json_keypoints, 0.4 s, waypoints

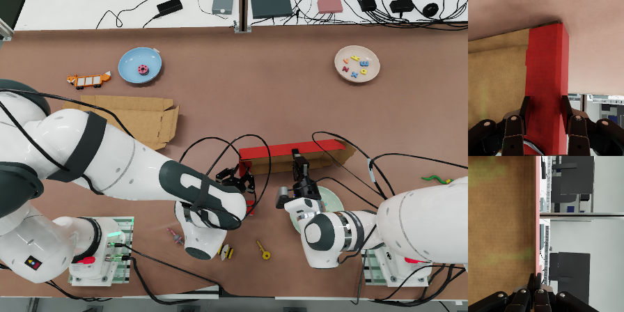R 265 -167 165, 98 11 -16, 16 1 99, 4. L 227 11 106, 77 -33 -54, 34 94 -8, 38. Camera -12 26 938, 33 2 -94, -1 -100 -2
{"right": {"points": [147.5, -180.6, 184.1, 263.2, -167.2, 152.9, 267.1, -166.8, 176.5]}, "left": {"points": [134.5, 51.0, 171.0, 237.1, 38.3, 103.6, 217.4, -15.8, 108.5]}}

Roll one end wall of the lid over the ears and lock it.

{"right": {"points": [145.8, -178.7, 180.7, 261.3, -164.2, 149.8, 264.8, -163.8, 169.9]}, "left": {"points": [135.4, 10.7, 159.2, 234.1, 29.7, 89.8, 232.9, -15.7, 90.4]}}
